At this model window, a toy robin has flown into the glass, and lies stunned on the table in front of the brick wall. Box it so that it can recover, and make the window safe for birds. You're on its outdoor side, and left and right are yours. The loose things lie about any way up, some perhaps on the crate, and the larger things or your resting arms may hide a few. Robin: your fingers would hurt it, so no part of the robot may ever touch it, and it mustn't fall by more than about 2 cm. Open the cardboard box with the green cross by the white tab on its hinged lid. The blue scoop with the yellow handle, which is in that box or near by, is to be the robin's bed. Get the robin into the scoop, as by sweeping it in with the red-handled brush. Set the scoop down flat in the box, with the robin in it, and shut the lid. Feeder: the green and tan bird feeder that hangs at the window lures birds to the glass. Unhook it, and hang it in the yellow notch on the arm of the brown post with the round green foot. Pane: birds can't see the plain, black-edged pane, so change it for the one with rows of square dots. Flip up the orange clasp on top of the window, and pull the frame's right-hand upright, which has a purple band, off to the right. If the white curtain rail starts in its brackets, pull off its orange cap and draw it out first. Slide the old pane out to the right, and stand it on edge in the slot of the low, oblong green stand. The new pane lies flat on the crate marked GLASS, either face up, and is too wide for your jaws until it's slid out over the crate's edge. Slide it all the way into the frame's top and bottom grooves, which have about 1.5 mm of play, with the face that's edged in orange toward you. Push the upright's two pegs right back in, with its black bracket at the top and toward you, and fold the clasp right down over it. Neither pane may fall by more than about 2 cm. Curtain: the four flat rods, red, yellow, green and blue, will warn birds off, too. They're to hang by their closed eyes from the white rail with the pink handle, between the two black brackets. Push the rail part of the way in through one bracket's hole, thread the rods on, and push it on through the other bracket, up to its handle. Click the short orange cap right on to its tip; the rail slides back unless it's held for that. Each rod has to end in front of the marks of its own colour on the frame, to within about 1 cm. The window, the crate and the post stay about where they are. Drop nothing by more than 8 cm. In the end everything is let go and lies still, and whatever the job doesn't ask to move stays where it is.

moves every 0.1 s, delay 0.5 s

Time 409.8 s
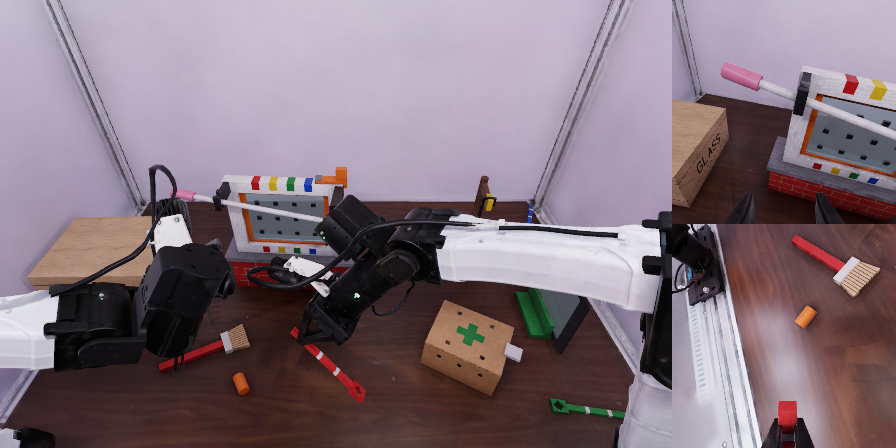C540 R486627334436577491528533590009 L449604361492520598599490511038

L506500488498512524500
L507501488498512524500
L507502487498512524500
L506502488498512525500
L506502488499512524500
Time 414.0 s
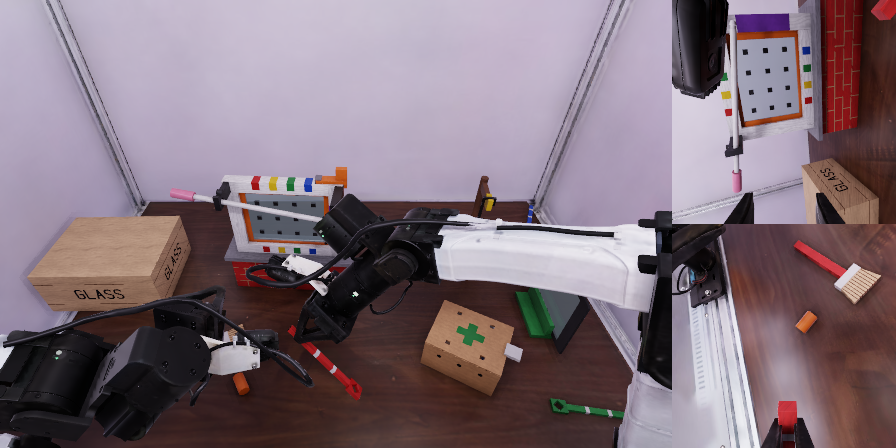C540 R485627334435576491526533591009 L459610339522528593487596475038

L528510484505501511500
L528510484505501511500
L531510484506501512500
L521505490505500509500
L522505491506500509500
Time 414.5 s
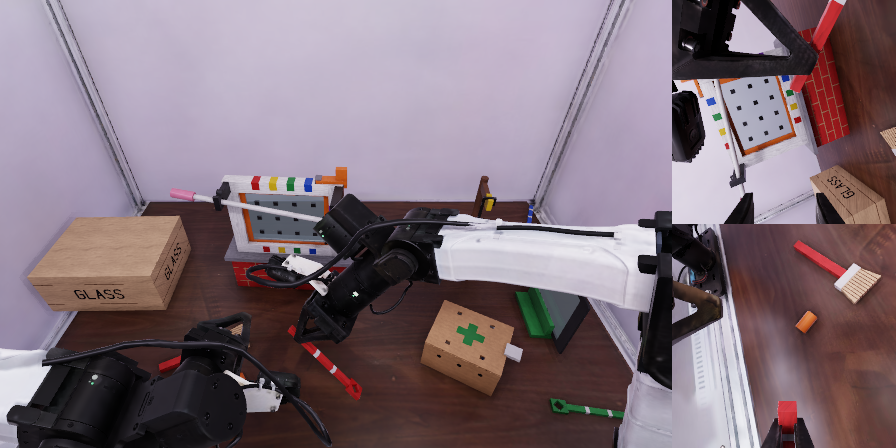C540 R485627334435576491526533591009 L468617331526532591467592477038

L524505492506501510500
L530507490507501511500
L525507491506501510500
L519505494506501510500
L515502496506500508500
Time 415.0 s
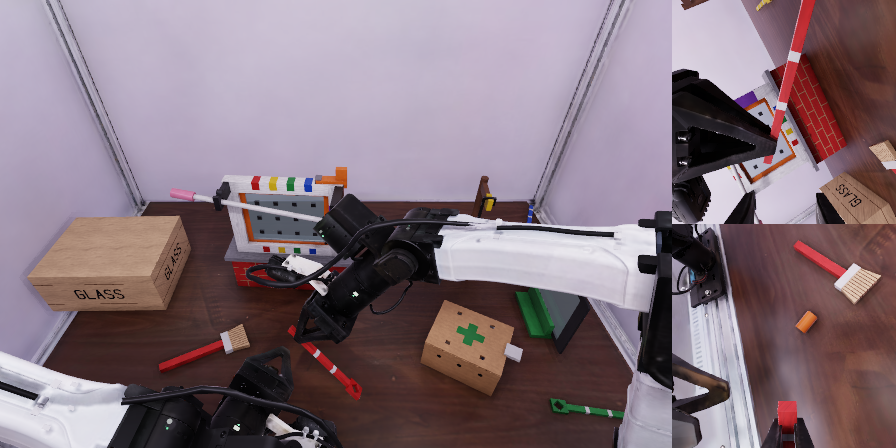C540 R485627334435576491526533591009 L480625323525534590451585481038

L515502497506500507500
L513502497506500507500
L510501498506500506500
L508497500506500504500
L507497500506500503500
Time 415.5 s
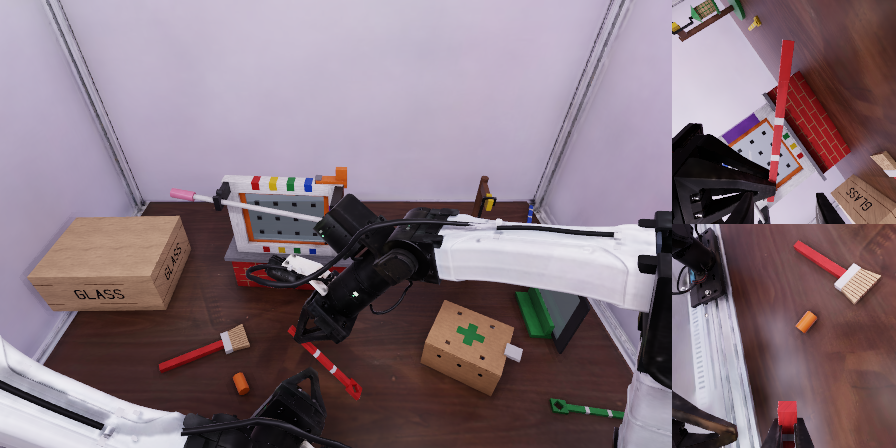C540 R485627334435576491526533591009 L489630319525535590442580485038

L507497500506500504500
L509498499506501504500
L509499499506501504500
L506497501506500504500
L506495501505500502500
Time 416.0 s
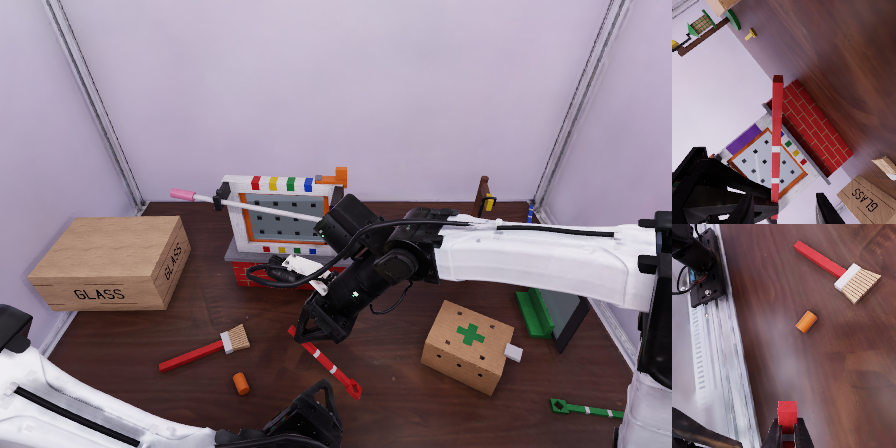C540 R485627334435576491526533591009 L493633317524536590437576486038

L505492502505500501500
L503492502505500501500
L503492502505499501500
L503492502505499500500
L503493502505499501500
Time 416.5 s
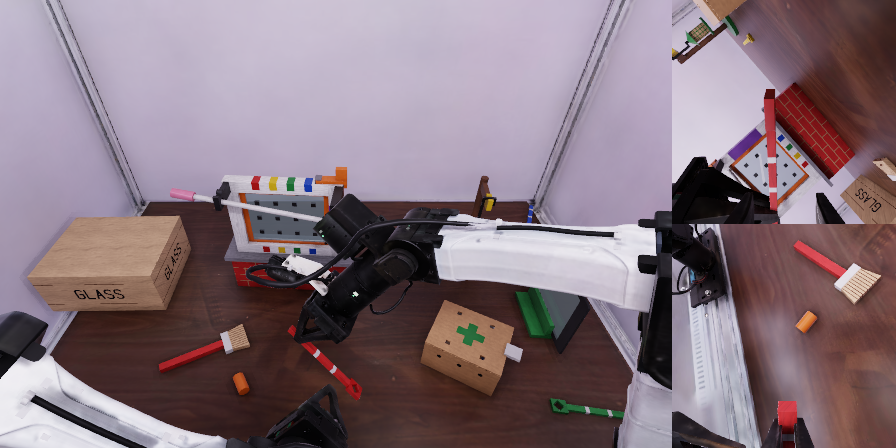C540 R485627334435576491526533591009 L495635316523536590434574488038

L501496502503500501500
hold
hold
hold
hold
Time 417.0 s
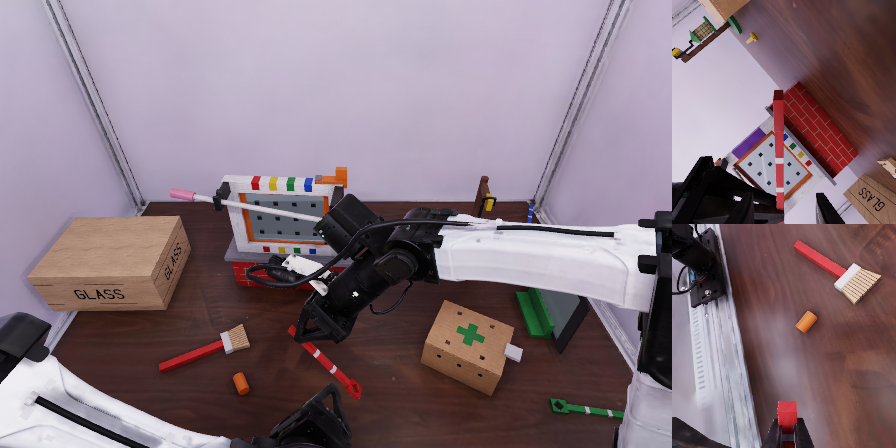C540 R485627334435576491526533591009 L496633317523533591434575490038

hold
L504507509
L508511517499501499500
L509515522
L507512519
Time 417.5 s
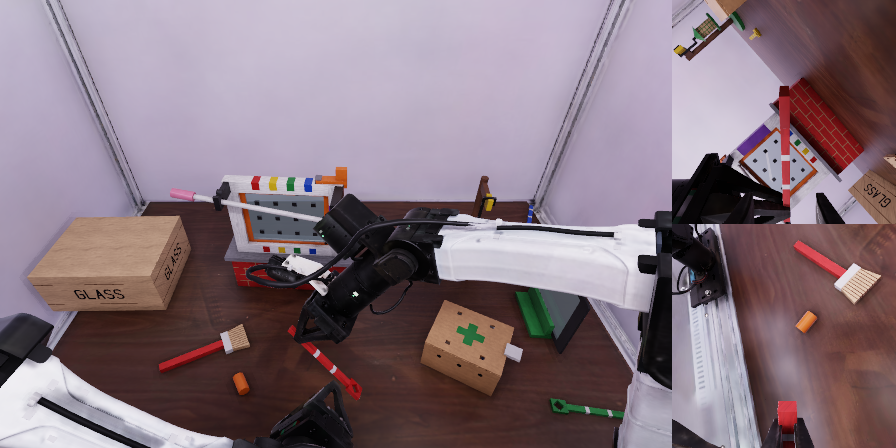C540 R485627334435576491526533591009 L496633317523532592433574491038

L506509516497500498500
L505508512497501498500
L501511512496500500500
L500511512496500500500
L503507510496500499500
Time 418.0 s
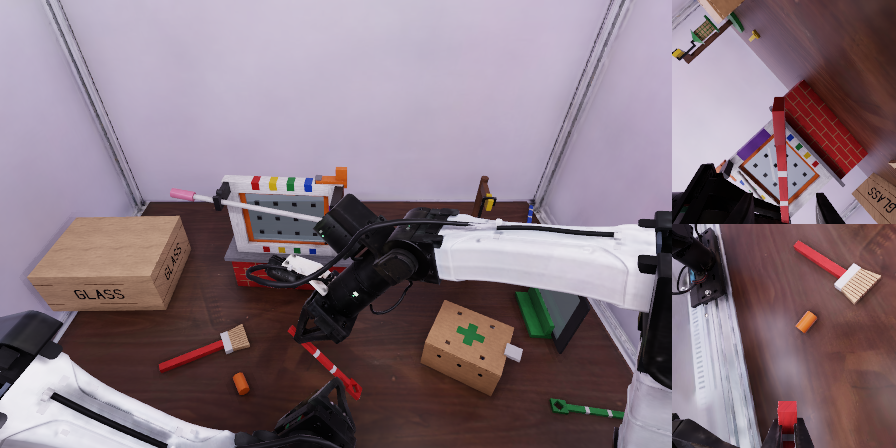C540 R485627334435576491526533591009 L497636322523531592432573493038

L505506508497501498500
L505506507497502498500
L503507509497501499500
L501507510497500499500
L500506508
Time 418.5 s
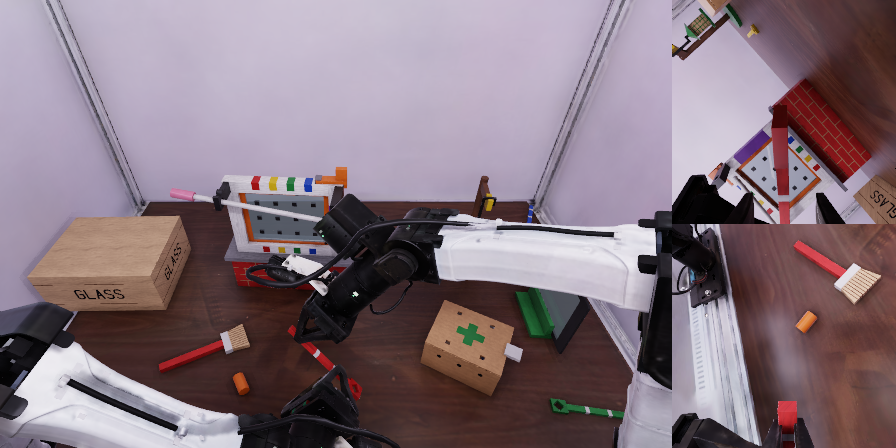C540 R485627334435576491526533591009 L498636325522530593433573492038

L500506505497500499500
L500507503497501499500
L500507502497501499500
L500507502497501499500
L500506502497501499500
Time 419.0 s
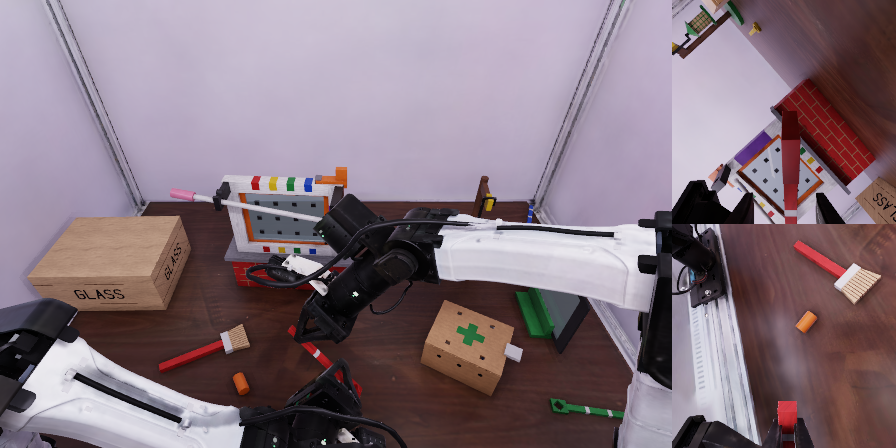C540 R485627334435576491526533591009 L499636328522529593433574493038

L500506502497501500500
L501504501
L501501500498500499462
L501500499499500499462
L501499500500500499480
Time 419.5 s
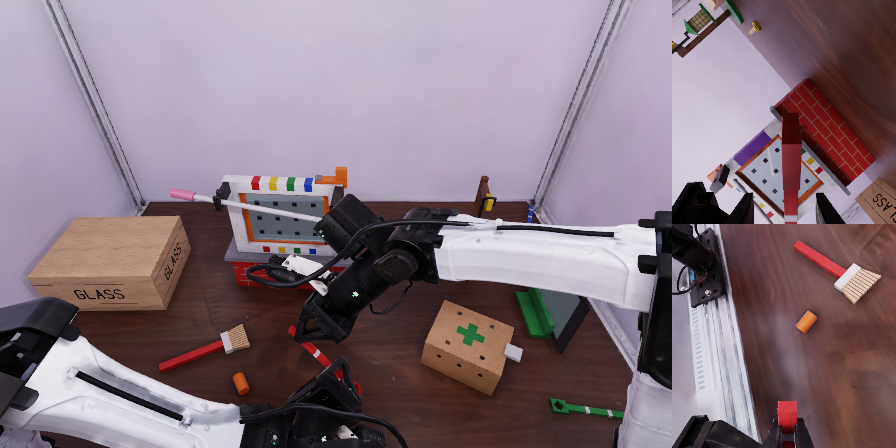C540 R485627334435576491526533591009 L499636328522530593433574492038

L500500500500500500495
L500500500500500500495
L500500500500500500495
hold
hold
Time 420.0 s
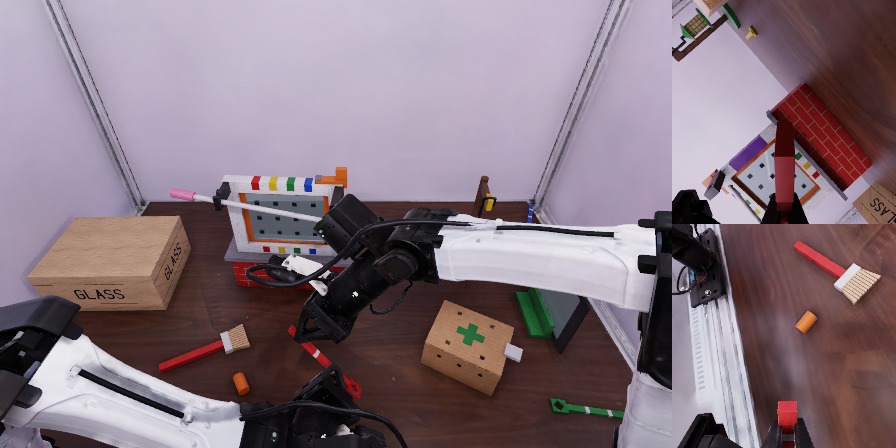C540 R485627334435576491526533591009 L499638329523531592433574491006

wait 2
R500499500499500500526
R500500500499500500526
R513493496498499498522
R525486492497498496500
R530476494498499497500
R529466498499499500500
R521466501501499503500
R513471502501499504500
R505479508505498508500 L504495503500499492494
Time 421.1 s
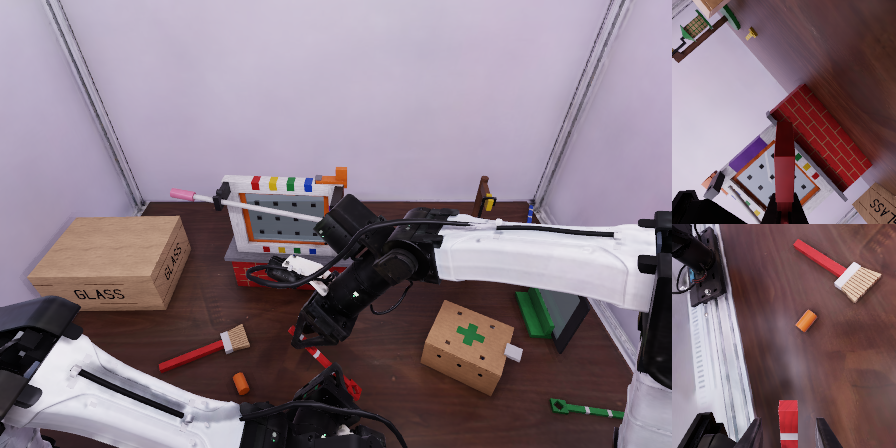C540 R487627334437577490527534590034 L499638329523532592433574491006

R499483514509497513500 L508492505499498484494
R502480522513498517500 L507487510498497476494
R507479526516499520500 L505484514497495471494
R511477529517500521500 L503481516497495469494
R512474530518500522500 L503477517497495467494
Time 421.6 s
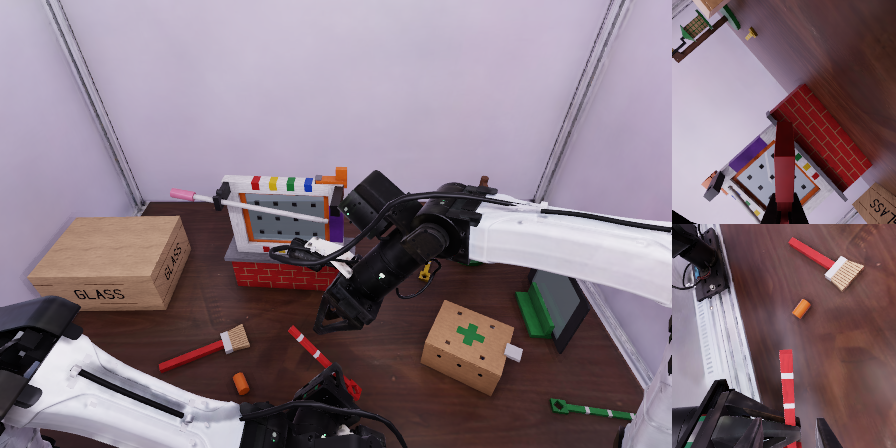C540 R494618335436577493529533590034 L499638329523532592434574491006

R511472531518500522500 L503478516497496467494
R511472531519500522500 L503481516497496468494
R512473530519500521500 L504483516497496469494
R513473529519500521500 L504484516498496469494
R513471528520500521500 L504487516498496470494
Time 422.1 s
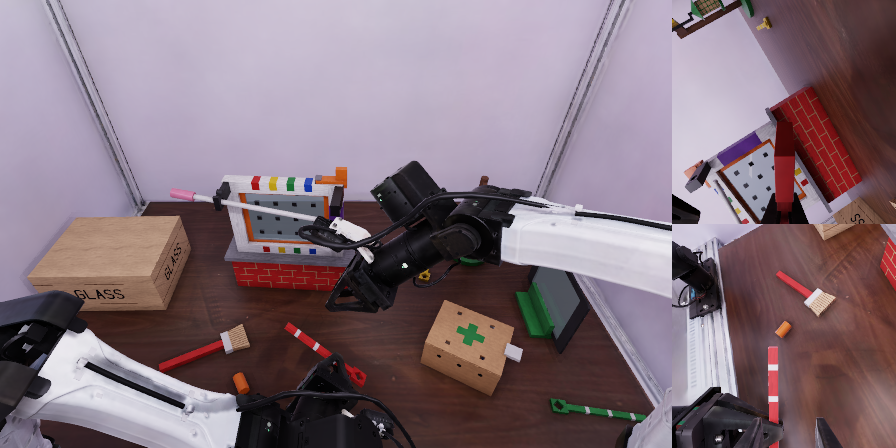C540 R500613345424565506528524593034 L500636334525528593454588486006

R514470528520500522500 L504491516497497471494
R515474526519500520500 L504492516497497471494
R516477525518501518500 L504493516497497472494
R514481523515501515500 L504494516497497472494
R512484520512501512500 L504495515497497472494
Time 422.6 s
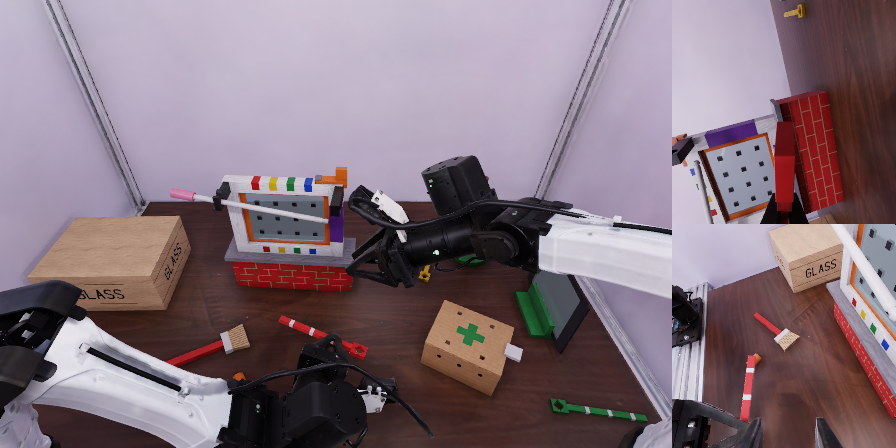C540 R507607357414546521530513595034 L499634341525523594483597481006

R508488516509501509500 L503498516497497473494
R505496513506500506500 L503499516497497473494
R502503507503499503500 L505496516498497472494
R500508504 L507493516498497471494
R500509502 L508489517498497470494
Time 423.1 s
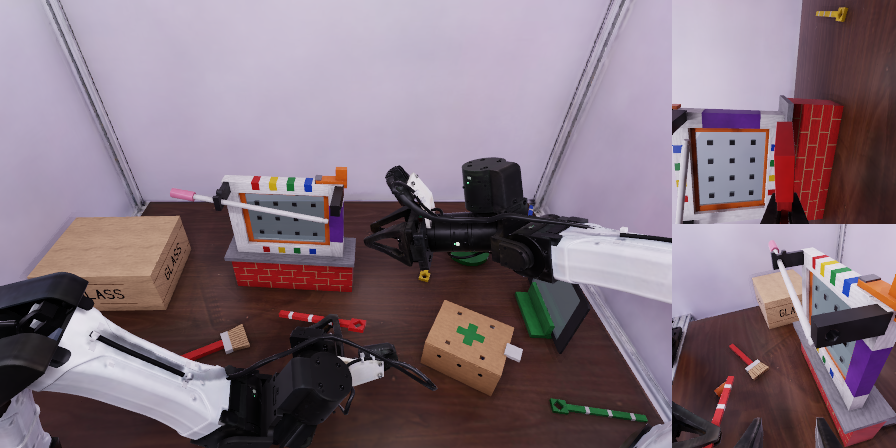C540 R514602368409526532533502594034 L499631348525518595513597478006

R500509501 L510486518499497469494
R500509501 L510485518499497469494
R500509502 L510485518499498469494
R500509502 L509487517499498470494
R500506501 L508489518499498470494
